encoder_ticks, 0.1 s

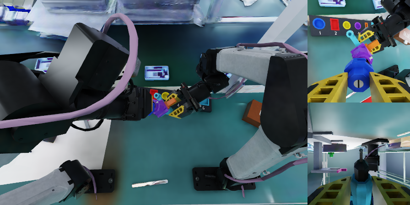R joints 8 105 61 -75 -60 57, 209 -56 116, -36 82 -44, -92 -40 -1, 26. L joints -46 61 68 -62 5 -41, 173 30 250, 33 -47 -82, -20 -88 43, 27. Camera 22 2 590, 41 -1 -91, -2 -100 0
2140,3242,2745,1196,1368,2698,26,1527,2744,2826,1338,2108,1587,27

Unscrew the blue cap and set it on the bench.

2139,3245,2743,1184,1364,2695,5,1527,2744,2824,1355,2110,1590,0
